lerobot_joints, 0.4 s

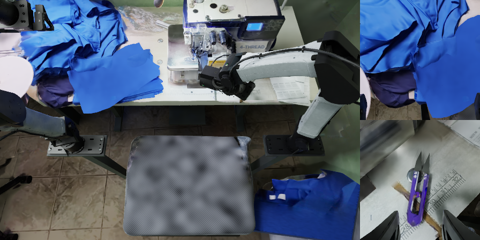R joints 62 102 63 -62 40 107, 219 -220 66, 50 -44 -75, -65 -76 1, 41. L joints 14 77 97 -84 7 11, 271 445 298, 46 -1 -89, 2 -100 2, 98. Camera -218 8 748, 39 1 -92, 0 -100 -1
{"right_j1.pos": 62.1, "right_j2.pos": 102.3, "right_j3.pos": 62.7, "right_j4.pos": -62.3, "right_j5.pos": 40.4, "right_j6.pos": 107.1, "right_grip.pos": 42, "left_j1.pos": 13.6, "left_j2.pos": 76.8, "left_j3.pos": 97.2, "left_j4.pos": -84.1, "left_j5.pos": 6.7, "left_j6.pos": 10.6, "left_grip.pos": 100}

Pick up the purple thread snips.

{"right_j1.pos": 58.4, "right_j2.pos": 107.5, "right_j3.pos": 63.6, "right_j4.pos": -60.7, "right_j5.pos": 41.3, "right_j6.pos": 110.3, "right_grip.pos": 42, "left_j1.pos": 13.6, "left_j2.pos": 76.8, "left_j3.pos": 97.2, "left_j4.pos": -84.1, "left_j5.pos": 6.7, "left_j6.pos": 10.6, "left_grip.pos": 100}
